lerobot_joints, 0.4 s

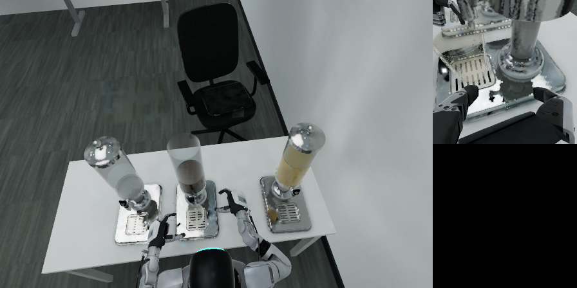R joints -13 -37 37 -23 -3 46 -12, 357 -37 117, 21 77 -61, 96 -27 -2, 71, tips 11 91 173, 10 182 179, -1 112 105, -22 117 102, -41 127 102. L joints 33 33 2 -13 7 -10 -2, 262 162 103, 34 -88 -33, 93 36 0, 90, tips 13 84 167, 17 196 177, 17 112 102, 38 117 97, 57 126 94. Camera -81 -27 1242, 56 -1 -83, -7 -100 -3
{"right_j1.pos": -13.4, "right_j2.pos": -37.0, "right_j3.pos": 37.5, "right_j4.pos": -23.4, "right_j5.pos": -2.9, "right_j6.pos": 46.5, "right_j7.pos": -11.6, "right_grip.pos": 74, "right_thumb_x.pos": 11.0, "right_thumb_y.pos": 91.4, "right_thumb_z.pos": 173.2, "right_index_x.pos": 9.8, "right_index_y.pos": 182.3, "right_index_z.pos": 178.6, "right_middle_x.pos": -1.2, "right_middle_y.pos": 112.4, "right_middle_z.pos": 104.6, "right_ring_x.pos": -21.9, "right_ring_y.pos": 117.4, "right_ring_z.pos": 101.9, "right_little_x.pos": -41.0, "right_little_y.pos": 127.0, "right_little_z.pos": 101.8, "left_j1.pos": 33.0, "left_j2.pos": 33.3, "left_j3.pos": 2.3, "left_j4.pos": -12.6, "left_j5.pos": 7.3, "left_j6.pos": -9.5, "left_j7.pos": -2.2, "left_grip.pos": 93, "left_thumb_x.pos": 13.2, "left_thumb_y.pos": 84.4, "left_thumb_z.pos": 167.2, "left_index_x.pos": 17.0, "left_index_y.pos": 195.8, "left_index_z.pos": 176.8, "left_middle_x.pos": 17.0, "left_middle_y.pos": 111.6, "left_middle_z.pos": 101.7, "left_ring_x.pos": 37.8, "left_ring_y.pos": 116.9, "left_ring_z.pos": 96.6, "left_little_x.pos": 57.1, "left_little_y.pos": 126.0, "left_little_z.pos": 93.7}

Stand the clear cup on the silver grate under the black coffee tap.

{"right_j1.pos": -13.4, "right_j2.pos": -37.0, "right_j3.pos": 37.5, "right_j4.pos": -23.4, "right_j5.pos": -2.9, "right_j6.pos": 46.5, "right_j7.pos": -11.6, "right_grip.pos": 80, "right_thumb_x.pos": 11.0, "right_thumb_y.pos": 91.6, "right_thumb_z.pos": 173.2, "right_index_x.pos": 9.7, "right_index_y.pos": 181.7, "right_index_z.pos": 178.6, "right_middle_x.pos": -1.2, "right_middle_y.pos": 112.4, "right_middle_z.pos": 104.6, "right_ring_x.pos": -21.9, "right_ring_y.pos": 117.4, "right_ring_z.pos": 101.9, "right_little_x.pos": -41.0, "right_little_y.pos": 127.0, "right_little_z.pos": 101.8, "left_j1.pos": 36.9, "left_j2.pos": 35.5, "left_j3.pos": 6.5, "left_j4.pos": -12.0, "left_j5.pos": 3.5, "left_j6.pos": -13.4, "left_j7.pos": -3.7, "left_grip.pos": 100, "left_thumb_x.pos": 13.2, "left_thumb_y.pos": 85.0, "left_thumb_z.pos": 167.2, "left_index_x.pos": 17.1, "left_index_y.pos": 195.1, "left_index_z.pos": 176.9, "left_middle_x.pos": 17.0, "left_middle_y.pos": 111.6, "left_middle_z.pos": 101.7, "left_ring_x.pos": 37.8, "left_ring_y.pos": 117.0, "left_ring_z.pos": 96.6, "left_little_x.pos": 57.1, "left_little_y.pos": 126.0, "left_little_z.pos": 93.7}
